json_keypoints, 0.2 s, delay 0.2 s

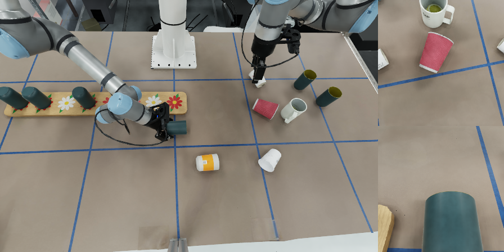R 516 -22 26, 0 59 -81, 100 0 0, 88. L 396 316 269, 9 12 -99, 98 -20 7, 88. Camera 856 3 810, -41 7 -91, 6 100 5
{"right": {"points": [515.6, -92.5, 122.9, 461.9, -22.0, 25.8, 569.5, -22.4, 25.6]}, "left": {"points": [385.0, 301.7, 387.8, 448.9, 305.5, 272.9, 343.8, 327.4, 265.6]}}

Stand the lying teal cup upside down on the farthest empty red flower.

{"right": {"points": [516.3, -91.4, 121.8, 492.1, -21.1, 24.6, 539.5, -20.9, 24.6]}, "left": {"points": [385.0, 301.8, 387.7, 448.9, 305.6, 272.8, 343.8, 327.6, 265.5]}}
